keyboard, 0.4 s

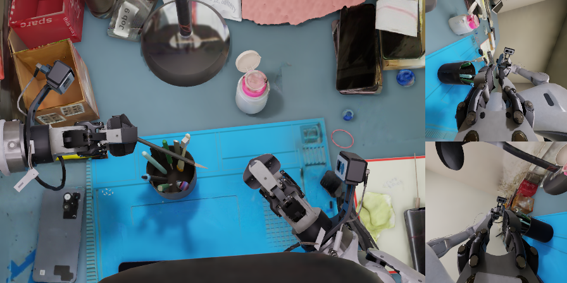R 63 809 152, -67 -25 70, 3 93 37, 21. L -124 812 200, 98 15 15, 18 -97 -14, 6. Camera 1022, 0 97 23, 100 0 0

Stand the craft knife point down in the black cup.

R> d19 f2 w23 k10 q24 l1 L> d12 r14 w5 i15 e9 j27 x6
